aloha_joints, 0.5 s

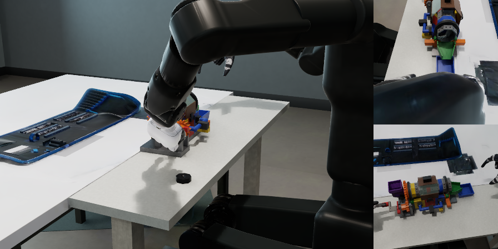R joints -46 -29 11 3 -38 27 71, 508 -176 152, -12 63 -77, 98 17 0, 77, tips -34 72 169, -36 163 177, -33 94 115, -52 95 113, -70 99 108. L joints -66 74 -106 -7 -123 7 -8, 401 228 134, 30 -94 14, 44 0 -90, 81, tips 2 75 166, 4 170 177, 14 99 111, 32 102 111, 50 107 111. Camera -226 1169 466, 50 -81 -30, -85 -53 0
[-1.157, 1.286, -1.848, -0.118, -2.150, 0.124, -0.135, 0.94, 0.002, 0.075, 0.166, 0.004, 0.170, 0.177, 0.014, 0.099, 0.111, 0.032, 0.102, 0.111, 0.050, 0.107, 0.111, -0.807, -0.506, 0.189, 0.055, -0.658, 0.463, 1.236, 0.90, -0.034, 0.072, 0.169, -0.036, 0.163, 0.177, -0.033, 0.094, 0.115, -0.052, 0.095, 0.113, -0.070, 0.099, 0.108]

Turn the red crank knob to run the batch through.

[-1.073, 1.202, -1.859, -0.021, -2.120, 0.066, -0.181, 1.00, 0.002, 0.075, 0.166, 0.004, 0.170, 0.177, 0.014, 0.099, 0.111, 0.032, 0.102, 0.111, 0.050, 0.107, 0.111, -0.813, -0.508, 0.188, 0.059, -0.657, 0.465, 1.238, 0.95, -0.034, 0.073, 0.169, -0.036, 0.163, 0.177, -0.033, 0.094, 0.115, -0.052, 0.095, 0.113, -0.070, 0.099, 0.108]
